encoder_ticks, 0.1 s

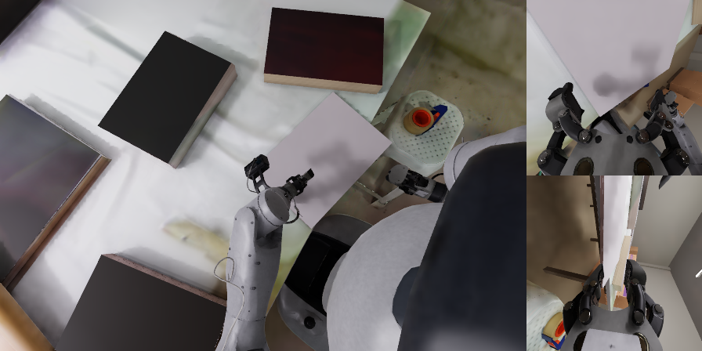R joints -159 -102 119 -102 -152 48 -49, 32 -320 54, 97 7 -25, 25 2 97, 38. L joints 47 -81 -24 -96 19 38 -64, 265 -146 74, -10 -56 -82, -38 -74 55, 121. Camera 260 33 877, 11 -19 -97, -86 -51 0
245,884,3399,889,324,2591,1493,38,2583,1124,1769,960,2264,2481,1324,121

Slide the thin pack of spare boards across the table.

245,884,3399,889,324,2591,1493,38,2500,1096,1808,1036,2297,2354,1310,121
